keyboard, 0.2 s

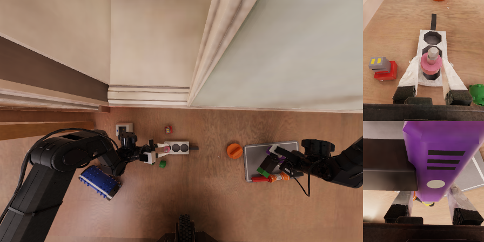R 498 540 -210, 16 97 -19, 62 5 78, 44. L -77 534 -156, 93 37 3, 4 0 -100, 29. Camera 605, 0 100 -3, 100 0 0

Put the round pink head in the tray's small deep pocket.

R> d7 f10 s3 l1 x44 L> f3 s2 x29
